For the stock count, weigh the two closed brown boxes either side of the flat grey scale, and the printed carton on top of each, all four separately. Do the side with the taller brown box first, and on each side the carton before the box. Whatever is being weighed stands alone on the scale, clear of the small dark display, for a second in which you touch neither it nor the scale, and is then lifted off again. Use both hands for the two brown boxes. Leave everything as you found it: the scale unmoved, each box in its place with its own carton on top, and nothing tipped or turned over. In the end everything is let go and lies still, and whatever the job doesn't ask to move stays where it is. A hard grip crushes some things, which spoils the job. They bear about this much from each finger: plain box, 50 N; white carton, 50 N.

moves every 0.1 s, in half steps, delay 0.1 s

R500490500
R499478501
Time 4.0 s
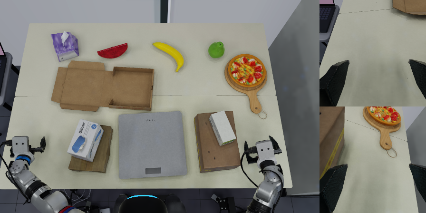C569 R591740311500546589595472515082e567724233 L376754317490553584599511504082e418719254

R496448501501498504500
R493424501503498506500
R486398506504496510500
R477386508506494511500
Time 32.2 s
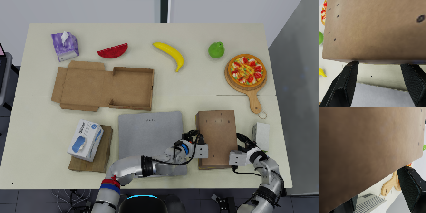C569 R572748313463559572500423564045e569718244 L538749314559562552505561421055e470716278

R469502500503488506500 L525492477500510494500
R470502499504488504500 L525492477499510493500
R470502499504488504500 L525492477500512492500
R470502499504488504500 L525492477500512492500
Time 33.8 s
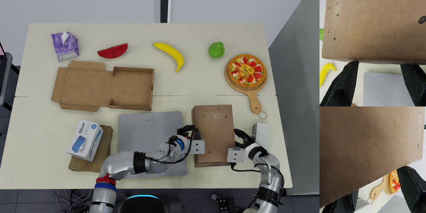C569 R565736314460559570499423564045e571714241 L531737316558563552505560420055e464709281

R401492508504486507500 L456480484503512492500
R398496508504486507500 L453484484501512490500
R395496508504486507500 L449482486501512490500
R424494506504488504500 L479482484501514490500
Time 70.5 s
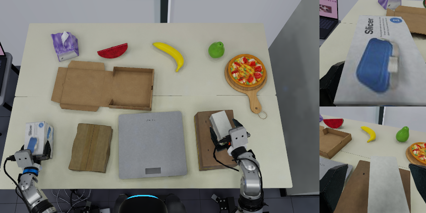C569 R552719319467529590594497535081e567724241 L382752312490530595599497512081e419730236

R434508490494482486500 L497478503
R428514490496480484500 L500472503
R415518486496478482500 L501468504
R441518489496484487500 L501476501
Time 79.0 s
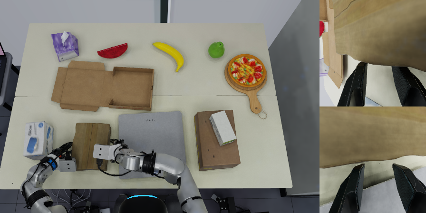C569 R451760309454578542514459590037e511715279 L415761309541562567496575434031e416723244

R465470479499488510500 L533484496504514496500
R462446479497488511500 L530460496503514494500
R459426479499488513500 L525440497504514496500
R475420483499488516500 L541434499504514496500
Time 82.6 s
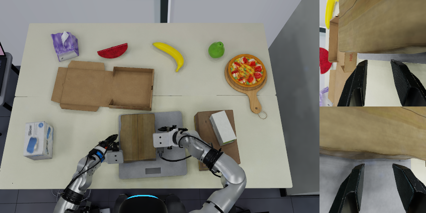C569 R499753318441575530495460591037e556708272 L459756316547557568504575434031e421732242

R507502501
R507502501
R504500501
hold
hold
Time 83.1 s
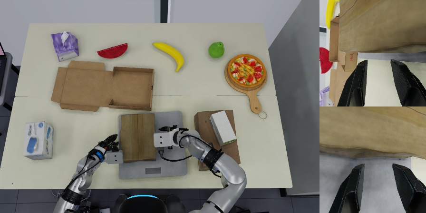C569 R499753318441575530495460591037e556708272 L459755316546557568504576435031e421732241

hold
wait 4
R494500500 L507500501
R489500500 L513500501
R473500499 L527502501
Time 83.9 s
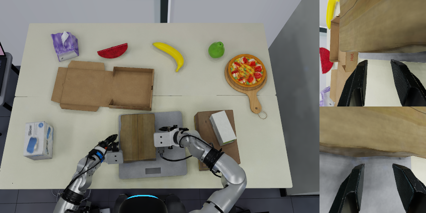C569 R500754318441575530496460592037e556708272 L459755316546556568504576435031e421732242

R460496497 L538504501
R462494496 L537502500
R466492494 L535500499
R465474490499494504500 L534480494500506497500
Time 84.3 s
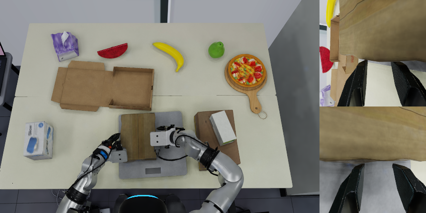C569 R498754319444577532498460592037e554708274 L462756317542557570505576435031e423734243

R466456489500492506500 L530464493499508496500
R446444480500492508500 L509450489501512496500
R427438477501492510500 L490442487501512496500
R405454473500494508500 L469456483501514496500
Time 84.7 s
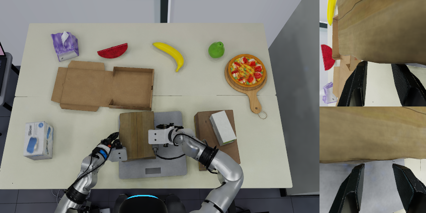C569 R496749319446578533499461592037e552706275 L460751317540559570505575434031e422732244

R395470469501496507500 L459472482501516496500
R394480467501498507500 L459484482503516494500
R394480470503498508500 L458484483503516494500
R393478472504498510500 L456484484504518493500
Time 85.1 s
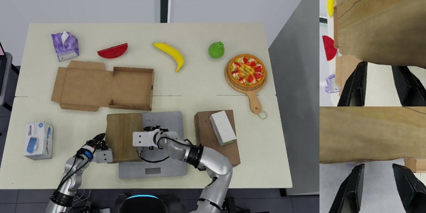C569 R483746316449579534503462592037e543706280 L447748315539561569502574433031e417726239

R388480470504498510500 L452484483506518494500
R414478476506496511500 L479486487504516493500
R412478477506496511500e436516504 L476486487506516494500
R401476474504494513500 L467486487504516493500
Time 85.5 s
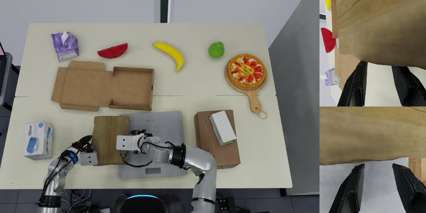C569 R471747313451579536507462592037e531708283 L435748313540562568499574433031e415722236

R386478470506496511500 L449486483504516496500
R411476476506494511500 L476486487504514493500
R410478477507494513500 L475492489506514494500
R401482474506494514500 L466496489506516494500
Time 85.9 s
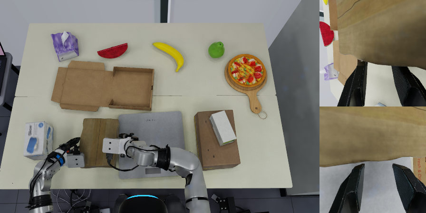C569 R461747311453580538510463592037e520710282 L424748311540563567497574433031e414720237

R400486473506494514500 L467500487506516494500
R418502474506492514500 L484518487506514494500
R434514479506490514500 L499530490506514494500
R442510482508488514500 L509530492504514496500
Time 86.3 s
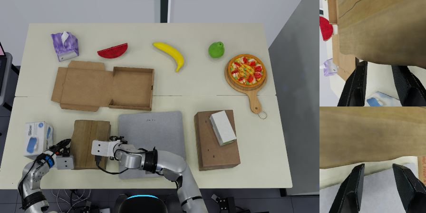C569 R452750309455580539514463592037e511711280 L416750310541562567496574433031e414719241

R451508482507488513500 L518528493503512494500
R459506482507486513500 L525528494503512494500
R460506483507486513500 L528526497503512494500
R460502483507486513500 L528520497504512496500
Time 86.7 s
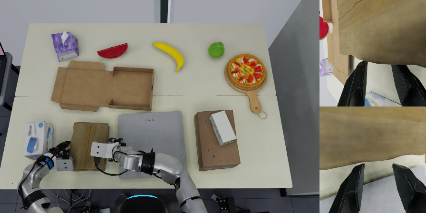C569 R451755309455580540515463592037e510714279 L414755309542562566495574433031e415721243

R460498483507486513500 L528518497504512496500
R460494483508486511500 L530512499503512494500
R460492483508486511500 L528512497503512494500
R462494482507488513500 L528514497503512494500
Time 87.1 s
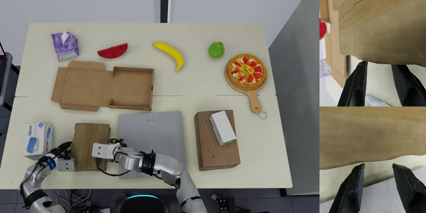C569 R451758309454580540514462592037e510716278 L414758309541562567495575434031e416722245

R462498482506488511500 L530516496503512494500
R460492480506486511500 L530512496501512493500
R462490479504486510500 L531508494500512494500
R463488477504486510500 L531508494500512494500
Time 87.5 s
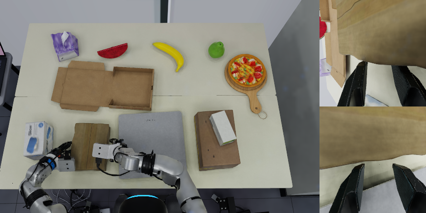C569 R451760310454579541515461591037e510717278 L414759310541561568495576435031e416722245

R463488477503486511500 L531506494500512494500
R463488477504486510500 L531506494500514494500
R463486477504486510500 L531506494500514494500
R463486477504488510500 L531506492500514494500
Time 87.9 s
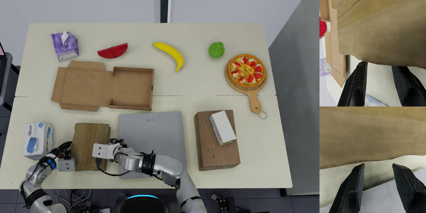C569 R450760310454579541515461591037e510717278 L414759310541561568495576435031e416723246

R463486477503488511500 L531506492500512494500
R463486477503488511500 L531506492500512494500
R463486477503486511500 L533506493499512496500
R463486477503486508500 L533506493497514494500
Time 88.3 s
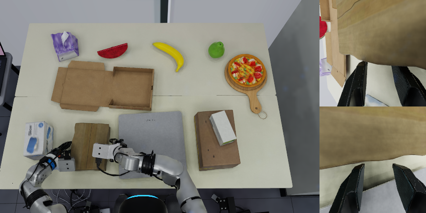C569 R450760310454578541515461591037e510717278 L414759310541561568495576435031e416723245

R463486477503486508500 L533506493499514493500
R463486477504486510500 L531508492499514493500
R463486477504486510500 L531506492500514494500
R463486477504486510500 L531506492500514494500
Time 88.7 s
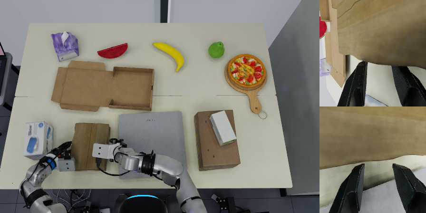C569 R450760310454579541515461591037e510717278 L414760310541561568496576435031e417722246

R463486477503486511500 L531506494499514496500
R468486476503486511500 L527506493500512497500
R473488476503488511500 L521506493500512497500
R484484473503488508500 L508500494503508500500
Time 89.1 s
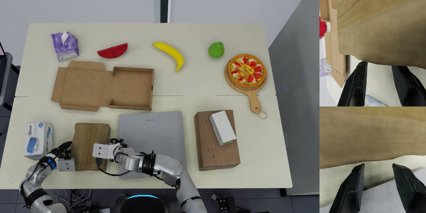C569 R451760310453578541515461591037e511717278 L414760310541561568495576435031e417722246

R496482473503488508500 L496498493504502501500
R513468476504490507500 L482480493508490506500
R528456480503492506500 L469460497516480510500
R547450482 L469438508521474504500
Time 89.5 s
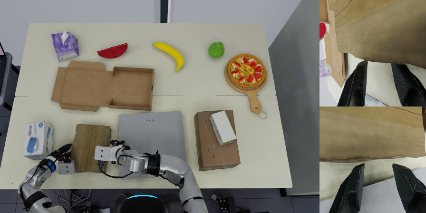C569 R452756307449576540513460591037e515718279 L413760307539561569493577436031e416722243

R550444479 L477432517521476496500
R541448479500494500500 L482440516518478490500
R545450480 L479452510511476483500
R550450482 L475458508509474475500
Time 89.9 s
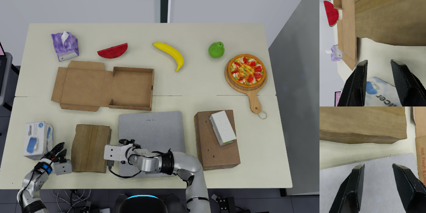C569 R462748306449576540512460591037e524715281 L409752308530554579502582443031e415722234

R538460485 L479470507507480476500
R525472486 L477476506504478470500
R518480487 L472480503501474465500
R513486493 L467478504503470458510
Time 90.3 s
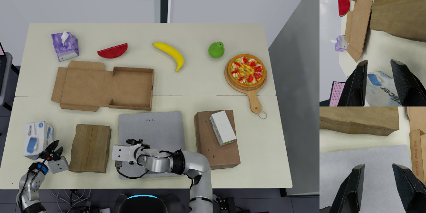C569 R469741304448576539512461591037e530713282 L406747309527548584520582447031e415722233

R503492492e513480504 L466480503503470458510
R497498494e510478504 L466482503501468456515
R496502493 L466482503501468456510
R493506493 L469484503503470455507
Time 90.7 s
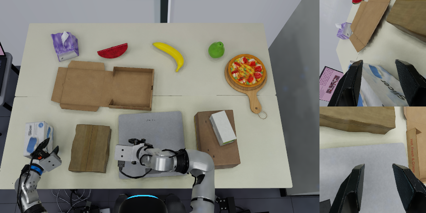C569 R471740304448576539511460591037e532710283 L401744310522541589547575454046e415724232

R496502496 L469484503504470456500
L469486503504470456500
Re507484501 L470484504503472458500
Re508480503 L469488503503472458500
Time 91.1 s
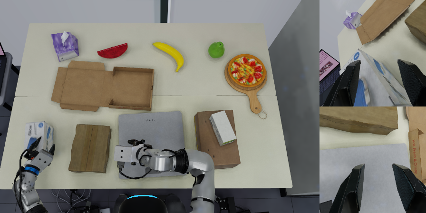C569 R470740304448576539511460591037e532710283 L396741311515535593571561465051e416725232

R499502496 L469488503501472456500
L470488504503470458532
L470486504504470456532
L472488506504472456519
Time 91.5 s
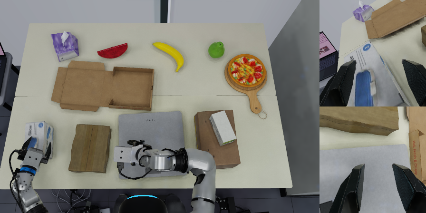C569 R470740303447576538510461591037e533708283 L391740311507531595588543480070e416726232

L470490504504472456500
Re507482501 L482496501501482470500
Re507482501 L484498501501482473500
L486498503501484476500
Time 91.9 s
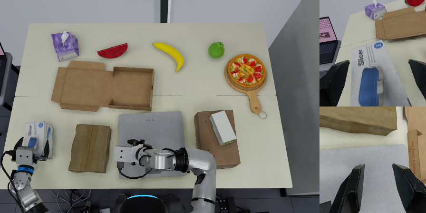C569 R470740304447575539510460591037e533707283 L386738312499529596597523494081e416726233

L483498503501482473500
L483500503501484473500
L483500503501484473500
L486502500503486477500
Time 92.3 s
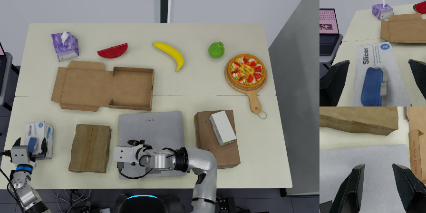C569 R470740303447576539510461591037e533706283 L384738313493529596599510504081e416726234

L490504499501488482500
L493502501501492484500
L497500503501496490500
Re506490500
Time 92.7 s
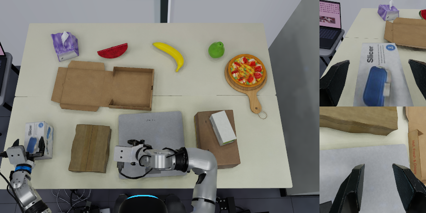C569 R470740303447576539510460591037e533705283 L382738313490529595599500511081e417727235

Re506490500
hold
hold
hold
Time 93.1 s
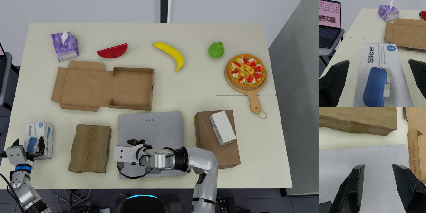C569 R470740303447576539510460591037e534704283 L381738313489529595599499511081e417727235

hold
hold
L503502503
L504506504500504500500
L504510504
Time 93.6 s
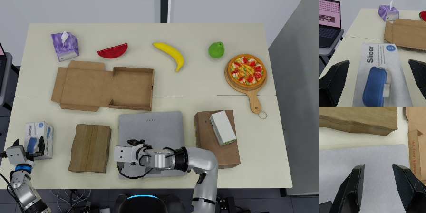C569 R470740303447576539510460591037e534704283 L382738313490529595599498511081e417727235

L506514503499504501500
L504526501
L503536500
L501532499
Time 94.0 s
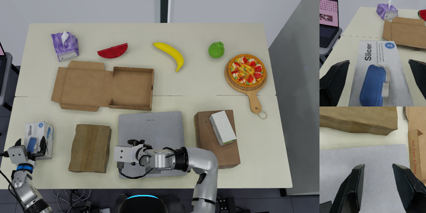C569 R470740303447576539510460591037e534704283 L382741313491529595599498510081e417727236

L501528499
L501524499
L501524499
L501522499
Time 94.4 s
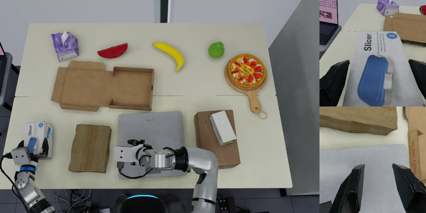C569 R470740303447576539510460591037e534704283 L382746313491529595599498510081e418729237

L501520499
L503518500
L503516500
L503516500
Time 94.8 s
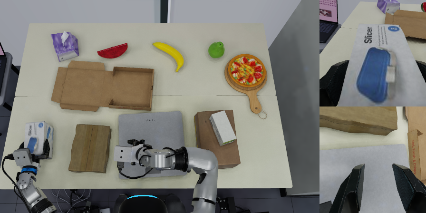C569 R470740303447576539510460591037e534704283 L382749313491529595599498510081e419730237

L501512501499502501480
L501508501499502501480
L503504500499502501488
L503504500499502501490
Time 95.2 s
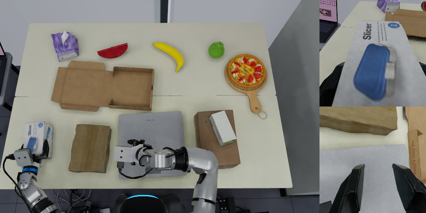C569 R470740303447576539510460591037e534704283 L382750313491528596599498510072e419731238

L503504500499502501490
L503504500499502501490
L503504500
L501504499
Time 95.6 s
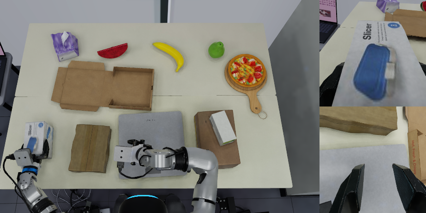C569 R470740303447576539510460591037e534704283 L382750313491528596600498509071e419731238

L501504499
L501504499
L501504499
L501504499
L501504499
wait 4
L500496500
L501488499
L510464499499502499490
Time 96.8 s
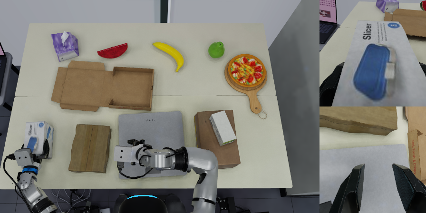C569 R470740303447576539510460591037e534704283 L382750313492528595600499509071e419731237

L518440499500504500490
L541408501504510501490
L559380506511514503490
L583370507513520504490
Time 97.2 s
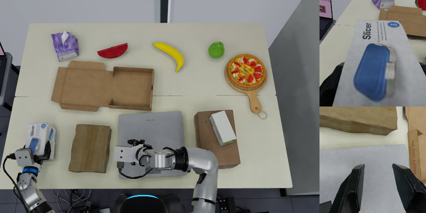C569 R470740303447576539510460591037e534704283 L387745311496534594600497506071e418729233

L596378503511522503490
L596404500511520503490
L589426499510520501490
L583442499510518501490
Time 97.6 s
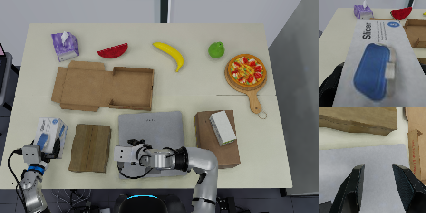C569 R470740303447576539510460591037e534704283 L403730311507532594600497494071e417727229

L579462497508518503490
L582476497508518503490
L582486497508518503490
L555486499507512501490
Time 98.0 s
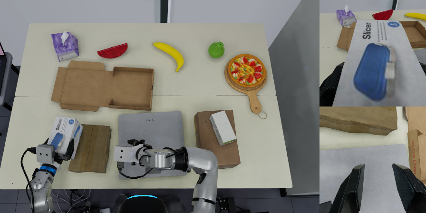C569 R470740303447576539510460591037e534704283 L418727310517532593598498483071e418728228

L545496500507510501490
L540504500507508501490
L544510501508508500490
L534502503510506501490
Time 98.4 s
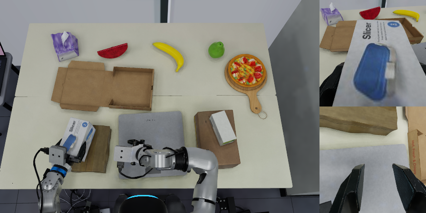C569 R470740303447576539510460591037e534704283 L427730309524532592597496476071e420731227

L521502504508504503490
L513502504508502503490
L507502504508502503490
L506498506508502503490
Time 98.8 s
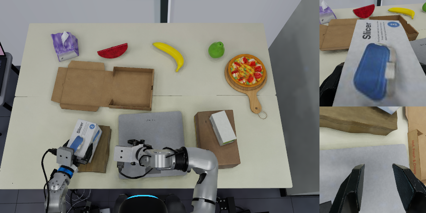C569 R470740303447576539510460591037e534704283 L431734308527532591596497473071e421733226

L503496506508502503490
L503494506507500501490
L499496504507498501490
L497500506506498500490
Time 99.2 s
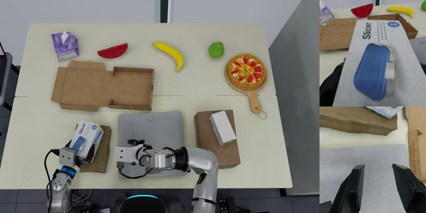C569 R470740303447576539510460591037e534704283 L433736308528531591596498472071e422734225

L497498503
L496498504
L494496503
L494496503
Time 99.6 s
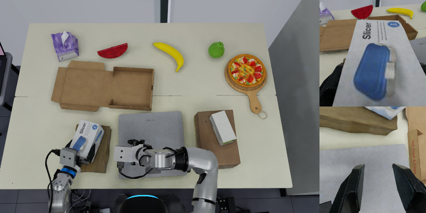C569 R470740303447576539510460591037e534704283 L433736309528530591596498472071e423735225

L494496503
L494496503
L496496501
L496496501
L496498501
L496496501
L497498500
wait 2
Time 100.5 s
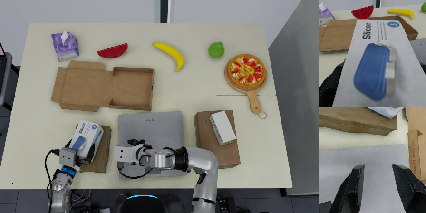C569 R470740303447576539510460591037e534704283 L433736309527529592596498472071e423735225

hold
L500498500501500501514
L500496500501500501507
L501496501501502501509
L503496500
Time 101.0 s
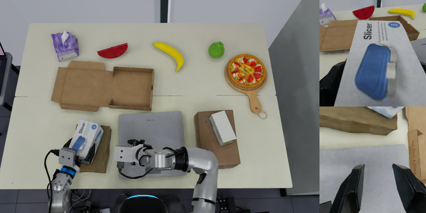C569 R470740303447576539510460591037e534704283 L432736309526529592596499473079e423735225

L503480500
L501464501
L504432504
L503412508
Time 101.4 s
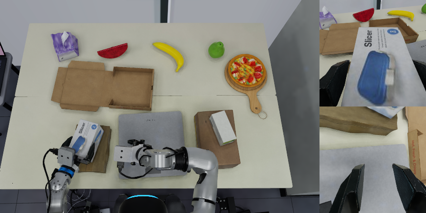C569 R470740303447576539510460591037e534704283 L432731309527528592596500472081e421733227

L503420508
L501442507
L499476504494498494500
L499492501
